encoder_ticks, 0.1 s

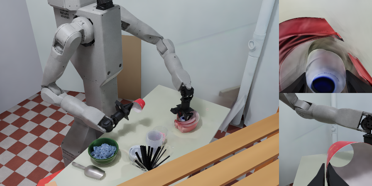R joints 27 -13 3 105 -25 14 77, 310 -65 180, 19 95 25, 98 -18 -4, 4. L joints 44 38 -70 -80 -26 12 68, 584 149 37, 4 -10 -99, -89 45 -8, 58. Camera 1080 -1144 1175, -45 69 -56, 84 55 0
2352,1903,2080,3242,1763,2211,2925,4,2547,2483,1250,1136,1755,2184,2819,58

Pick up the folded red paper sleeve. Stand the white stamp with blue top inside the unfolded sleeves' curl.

2352,1903,2080,3242,1763,2211,2925,2,2548,2481,1248,1138,1752,2185,2821,70
